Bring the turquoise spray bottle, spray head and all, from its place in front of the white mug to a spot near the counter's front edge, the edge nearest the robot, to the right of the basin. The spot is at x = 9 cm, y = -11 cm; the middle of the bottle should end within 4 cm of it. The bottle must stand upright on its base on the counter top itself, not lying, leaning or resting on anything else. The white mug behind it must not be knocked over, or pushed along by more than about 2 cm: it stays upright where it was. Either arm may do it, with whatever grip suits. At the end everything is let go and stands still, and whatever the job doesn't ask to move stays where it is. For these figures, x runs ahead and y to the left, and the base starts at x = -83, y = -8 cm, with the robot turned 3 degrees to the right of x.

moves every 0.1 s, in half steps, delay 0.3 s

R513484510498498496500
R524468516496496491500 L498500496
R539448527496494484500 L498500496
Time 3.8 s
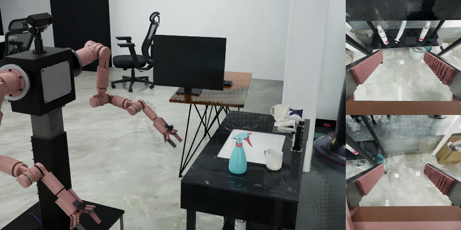C520 R427753597568569474462503408081e310696642 L513751803568568472462500407081e397695855 E500530

R549434536495492483500
R559422543494490479500
R566414546494490474500
R568412550494490474500
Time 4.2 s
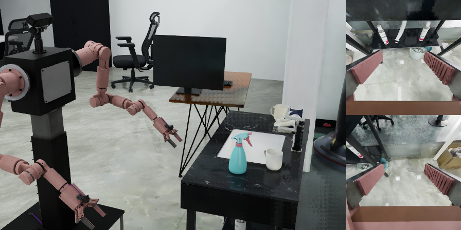C520 R434745602573563475465504406081e311696644 L513751803568568472462500407081e397695855 E500530

R566412551493490477500
R567410548493490477500
R567410548492488475500
R565412549494488474500
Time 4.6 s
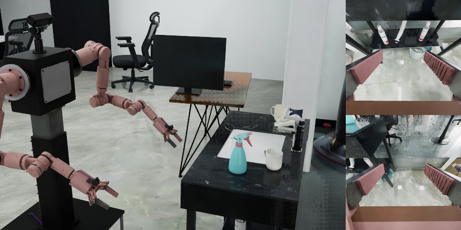C520 R448727612585548479474504404081e314696646 L513751803568568472462500407081e397695855 E500530

R565414549495490476500
R561422544494492479500
R554428538494492481500
R543440532496492484500
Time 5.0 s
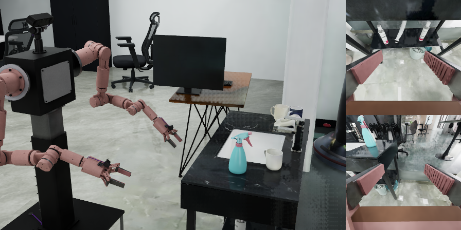C520 R462707623594531485483503402081e320695645 L513751803568568472462500407081e397695855 E500530

R537450528497494486500
R528462521497496488500
R521470515497496493500
R510486504
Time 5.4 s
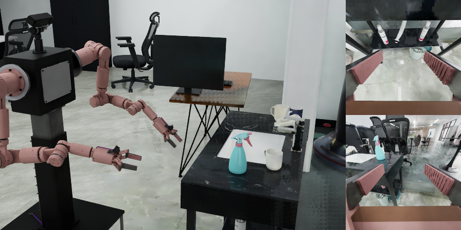C520 R473693632598517489489501401081e327694644 L513751803568568472462500407081e397695855 E500530

R503496497
R498500496
hold
R498502496
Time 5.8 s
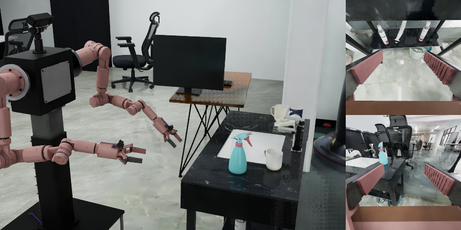C520 R477688635599513492492500400081e331693642 L513751803568568472462500407081e397695855 E500530

R498502496
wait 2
B505500504
B510500509
B515500514
B519501516
B520501518
B520501518
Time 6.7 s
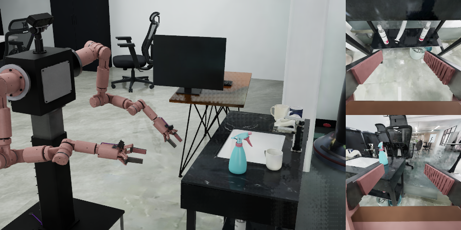C520 R479688635599513492492500400081e332693642 L513751803568568472463500407081e398695855 E500530

B520501518
B519501518
B519501518
B519501518
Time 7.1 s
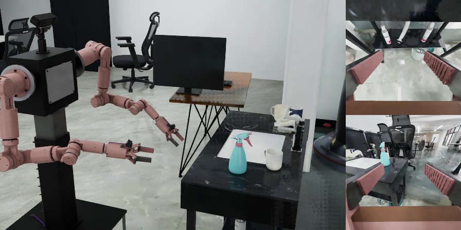C520 R487688638599513495495500400081e340693640 L516751807569568475466500406081e399695856 E500530

B520501519
B520501519
B520501518
B520501518
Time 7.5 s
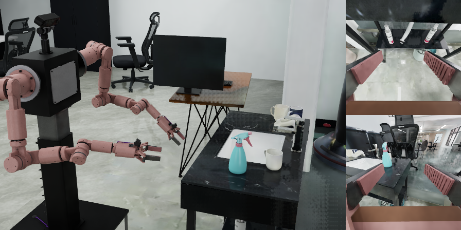C520 R496688642599513499499500400081e349693638 L519751812570568477469500405081e400695856 E500530

B520501518
B520501518
B520501519
B519501519
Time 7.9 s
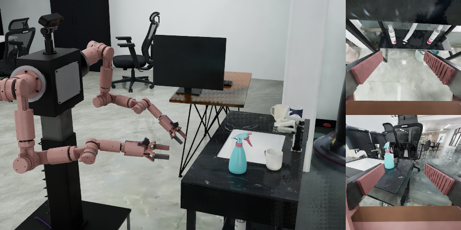C520 R504688646599513502503500400081e358693637 L521751816571568480473500404081e401695856 E500530

B519501519
B519501519
B520501518
B520501518
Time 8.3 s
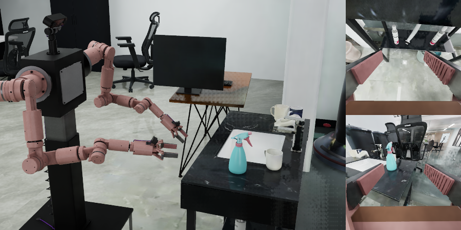C520 R513688650599513506506500400081e367693636 L524751821571568482476500403081e402695857 E500530

B520501518
B520501518
B520501518
B520501518
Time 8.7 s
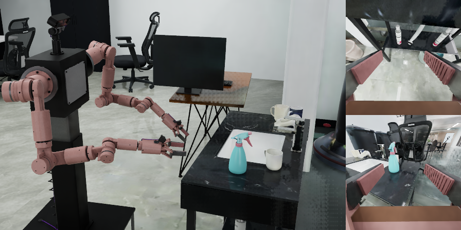C520 R521688654599513510510500400081e376693635 L526751826572568485480500402081e403695857 E500530

B520501518
B520501518
B520501518
B520501519
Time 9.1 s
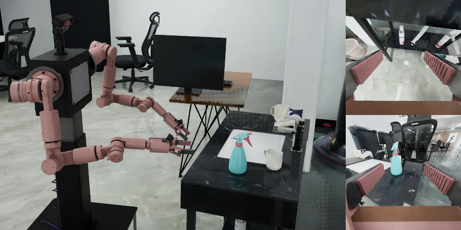C520 R529688659598513513513500401081e385693635 L528751831572568487483500401081e404695858 E500530

B520501519
B519501519
B519501518
B519501518
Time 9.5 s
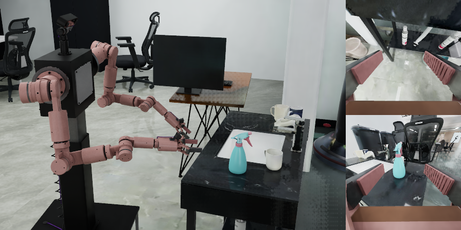C520 R537688664598513516517500401081e394693635 L530751836573568490487500401081e405695858 E500530

B520501518
B520500518
B515500514
B510500508
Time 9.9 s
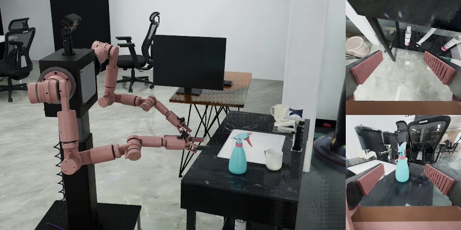C520 R545688670597513520520500402081e402693635 L532751841573568492490500400081e406695859 E500530

B505500505
hold
hold
hold
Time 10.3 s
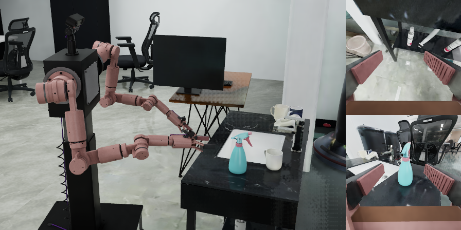C520 R551688674597513522523500403081e409693636 L533751844573568494493500400081e407695859 E500530

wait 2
R518502501
R536506503
R553506506
R565508506
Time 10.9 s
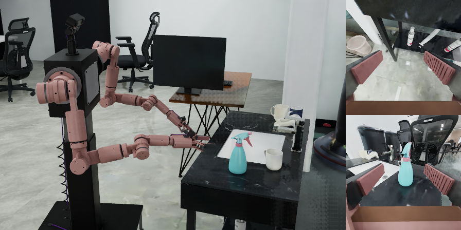C520 R552688674597513523523500403081e411692636 L533751845573568495493500400081e407695859 E500530

R569506507
R571508507
R567508509500500498500
R563506510
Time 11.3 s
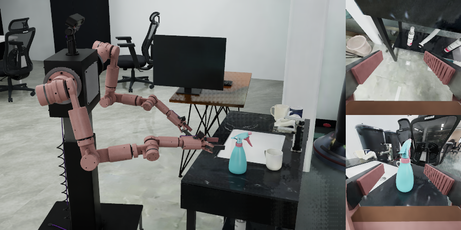C520 R563691675597513523523500403081e421688634 L533751845573568495493500400081e407695859 E500530

R553504508
R543500509
R531500508
R524500504
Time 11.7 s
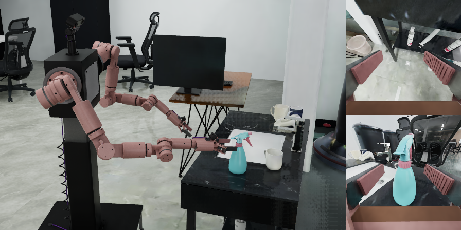C520 R577693677597512523523500403081e436679632 L533751845573568495493500400081e407695859 E500530

R512500503
R504498502
hold
hold
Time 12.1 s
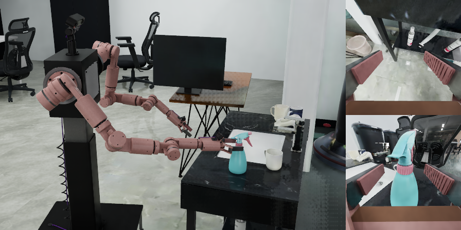C520 R583693679597512523523500403081e444671631 L533751845573568495493500400081e407695859 E500530

R500500500502500500460
R500500500500500500460
R500500500500500500460
R500500500502500500460
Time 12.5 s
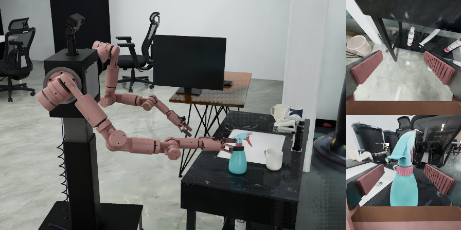C520 R583693679597512523523500403077e445670631 L533751845573568495493500400081e407695859 E500530

R500500500500500500463
R500500500500500500471
R500498500500500500471
R500500500500500500471
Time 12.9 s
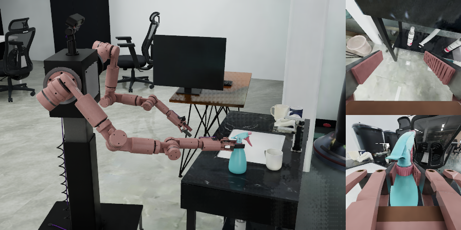C520 R583693679597512523523500403031e445670631 L533751845573568495493500400081e407695859 E500530

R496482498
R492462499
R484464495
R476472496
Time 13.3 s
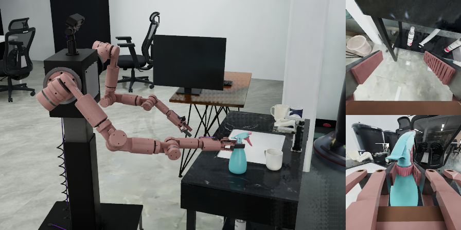C520 R583692679597512523523499403031e444671632 L533751845573568495493500400081e407695859 E500530

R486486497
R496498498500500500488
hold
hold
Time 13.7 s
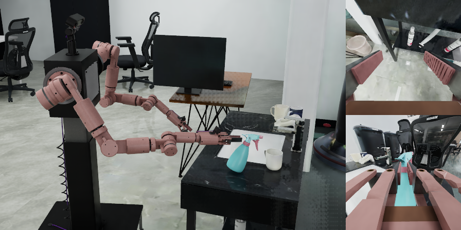C520 R580685678597512523523500403007e439677634 L533751845573568495493500400081e407695859 E500530

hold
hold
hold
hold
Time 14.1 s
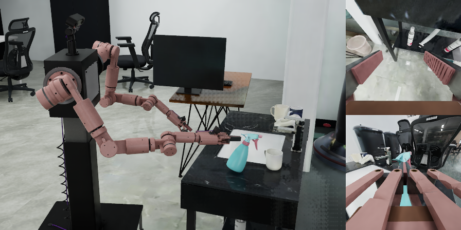C520 R580685678597512523523500403000e438677634 L533751845573568495493500400081e407695859 E500530

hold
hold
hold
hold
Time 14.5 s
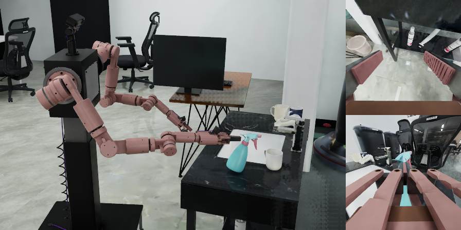C520 R580685678597512523523500403000e438677634 L533751845573568495493500400081e407695859 E500530

hold
hold
R488502499
R474506496
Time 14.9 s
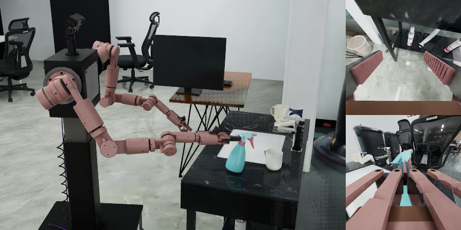C520 R580685678597512523523500403000e438678634 L533751845573568495493500400081e407695859 E500530

R467510492
R467510492
R467510492
R467510492
R469512492
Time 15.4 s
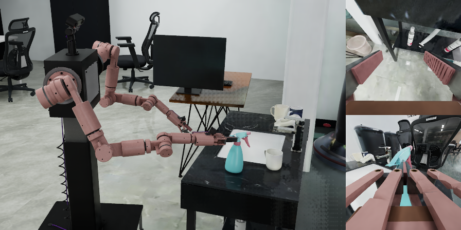C520 R574686677597512523523500403000e433682634 L533751845573568495493500400081e407695859 E500530

R470514494
R468514494
R467516492
R471516492
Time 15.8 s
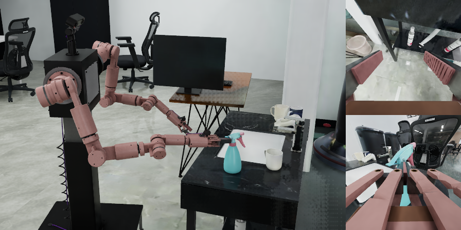C520 R568687675597511523523500403000e426686633 L533751845573568495493500400081e407695859 E500530

R476516494
R486514497
R496510500
R500508500
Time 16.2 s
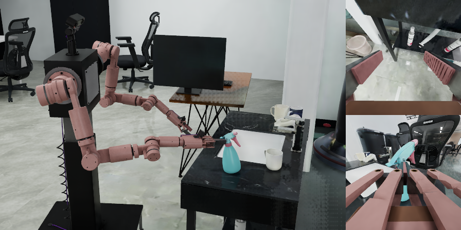C520 R562688674597510523523500403000e420689632 L533751845573568495493500400081e407695859 E500530

R500508498
hold
hold
hold
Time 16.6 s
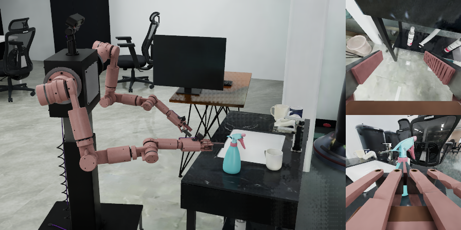C520 R561692674597512523523500403000e419689632 L533751845573568495493500400081e407695859 E500530

hold
R512500505500510500540
R523502510500518500540
R527502516502520502540
R529502514502522502540
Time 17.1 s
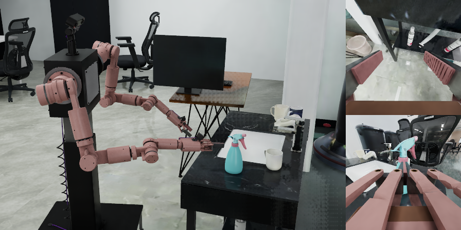C520 R561692674597512521522499402004e419689635 L533751845573568495493500400081e407695859 E500530

R529502514504522500540
R529502514502520500529
R531502510502520502513
R531502510502520502500
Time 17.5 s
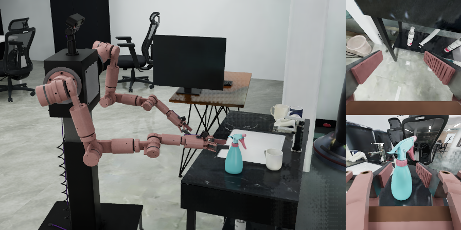C520 R567692676599512506506499400061e420687658 L533751845573568495493500400081e407695859 E500530

R531504508502510500500
R532504506
R528502496
R524500498
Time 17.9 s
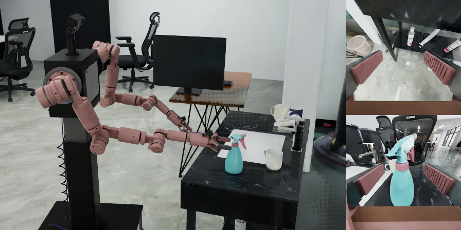C520 R574692677599512492492500400081e426678674 L533751845573568495493499400081e407695859 E500530

R512502499
hold
hold
hold
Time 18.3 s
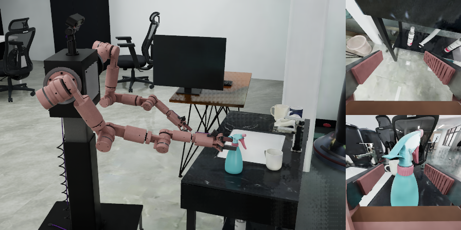C520 R579693678599512492492500400081e432675673 L533751845573568495493499400081e407695859 E500530

R500500500500502500460
R500500500500500500460
R500500502500500500460
R502498498500500500460
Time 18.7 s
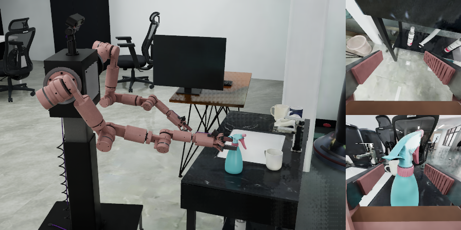C520 R579693677599512492492500400077e432674673 L533751845573568495493499400081e407695859 E500530

R500502500500500502463
R500500500500500500471
R500500500500500500471
R500500500500500500471
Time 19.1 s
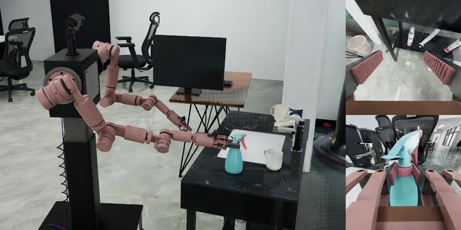C520 R579693677599513492492500400030e432674673 L533751845573568495493499400081e407695859 E500530

R496482498
R492462499
R484462495
R478472496
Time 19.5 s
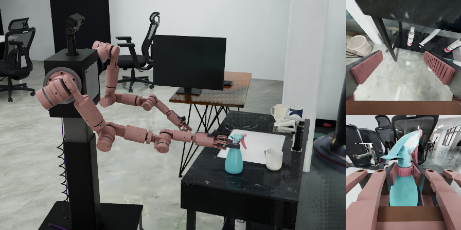C520 R579692677599513492492500400030e432674673 L533751845573568495493499400081e407695859 E500530

R486486497
R496496500
hold
hold
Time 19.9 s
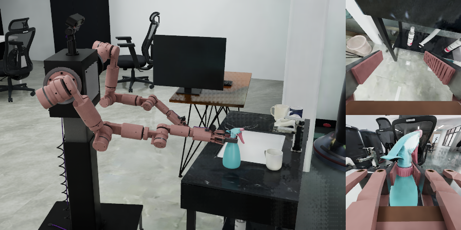C520 R576686677599512492492500400030e428675677 L533751845573568495493499400081e407695859 E500530

hold
R486500497
R471500492
R455500489
R447502488
R447508490
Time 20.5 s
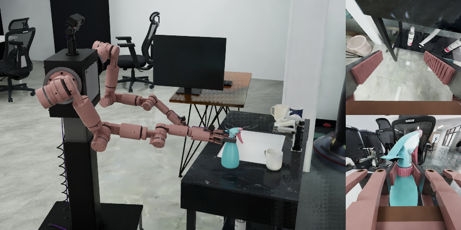C520 R574685676599512492492500400030e425676678 L533751845573568495493500400081e407695859 E500530

R449510489
R459520491
R470528494
R482528497
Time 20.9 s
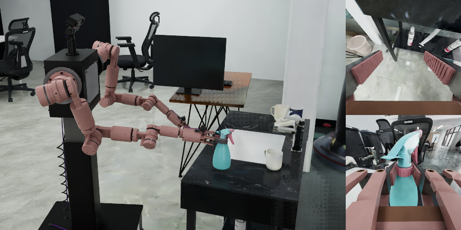C520 R563686673599512492492500400030e415681678 L533751845573568495493500400081e407695859 E500530

R492526499
R498520498
R500514498
R500506500
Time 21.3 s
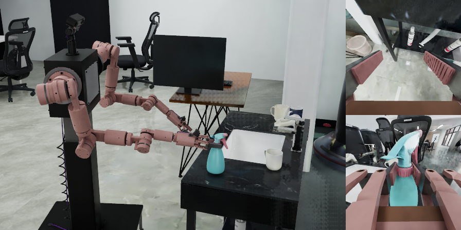C520 R558691672599513492492500400030e410684676 L533751845573568495493500400081e407695859 E500530

hold
hold
hold
R500500500500500500540
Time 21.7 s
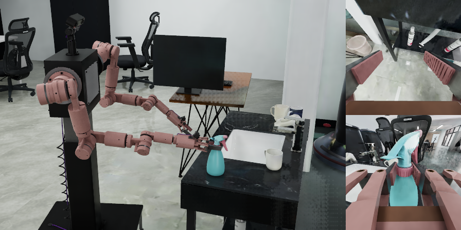C520 R558693672599512492492500400030e409685675 L533751845573568495493500400081e407695859 E500530

R500500500500500500540
R500500500500500500540
R500500500500500500529
R500500500500500500514
R500500500500500500507
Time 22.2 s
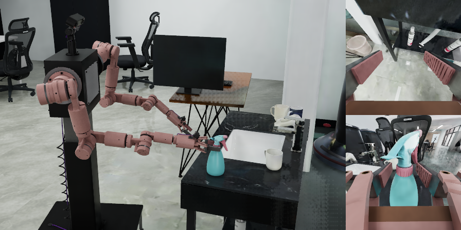C520 R558693672599512492492500400060e409685675 L533751845573568495493500400081e407695859 E500530

hold
hold
hold
hold
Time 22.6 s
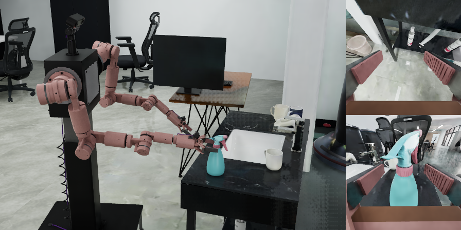C520 R558693672599512492492500400081e408685675 L533751845573568495493500400081e407695859 E500530

R478498501
R456494505
R434494506
R418492508
R422496507
R434496504
R450498503
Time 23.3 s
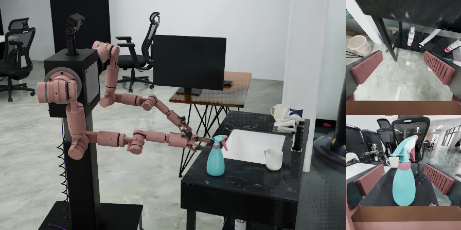C520 R547691673599512492492500400081e399686677 L533751845573568495493500400081e407695859 E500530

R462498505
R480500501
R496500500
hold
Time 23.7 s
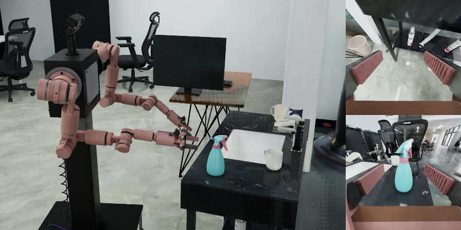C520 R535690674599512492492500400081e387685679 L533751845573568495493500400081e407695859 E500530

hold
hold
hold
hold
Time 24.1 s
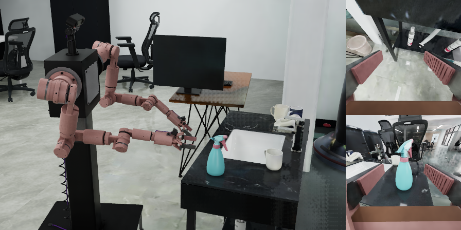C520 R533690675599513492492500400081e385685679 L533751845573568495493500400081e407695859 E500530

hold
hold
hold
hold
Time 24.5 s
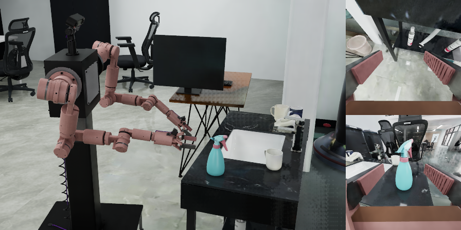C520 R533690675599513492492500400081e385685679 L533751845573568495493500400081e407695859 E500530

hold
hold
hold
hold
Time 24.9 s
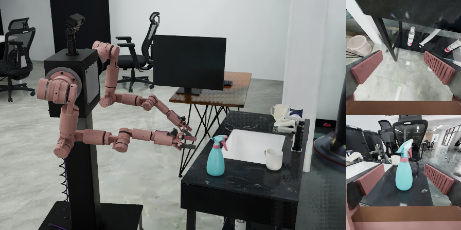C520 R533690675599513492492500400081e385685679 L533751845573568495493500400081e407695859 E500530

hold
hold
hold
hold
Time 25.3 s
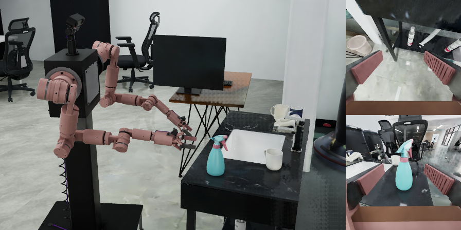C520 R533690675599513492492500400081e385685679 L533751845573568495493500400081e407695859 E500530

done
